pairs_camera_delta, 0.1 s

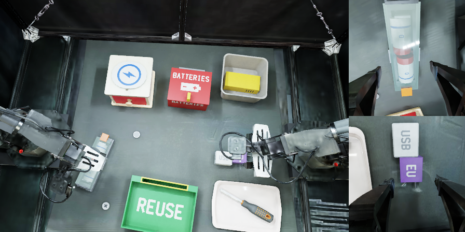R 228 122 855, -25 25 93, 7 -96 28, 59. L -264 137 840, -2 30 95, -94 -33 9, 71. Camera 923, 1 -30 -95

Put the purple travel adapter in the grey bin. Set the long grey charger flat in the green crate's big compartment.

R: position x=+4 y=+5 z=+8 rotation rx=-1.4 ry=-0.7 rz=+1.8 grip=+1 | L: rotation rx=+0.0 ry=+0.0 rz=+0.1 grip=+1
